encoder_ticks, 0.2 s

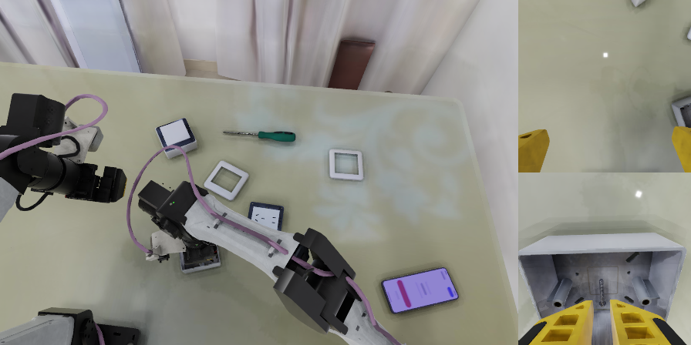R joints 63 141 122 -72 0 -46, 212 114 33, 0 -1 -100, 94 33 -1, 13. L joints 3 73 70 -69 1 3, 266 319 201, 32 -1 -95, -1 -100 0, 94. Camera 10 -17 804, 47 3 -88, 11 -99 2
2768,3648,3436,1232,2047,1529,13,2081,2881,2849,1265,2065,2088,94

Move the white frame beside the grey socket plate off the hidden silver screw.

2768,3645,3490,1172,2047,1534,13,2081,2881,2849,1265,2065,2088,94
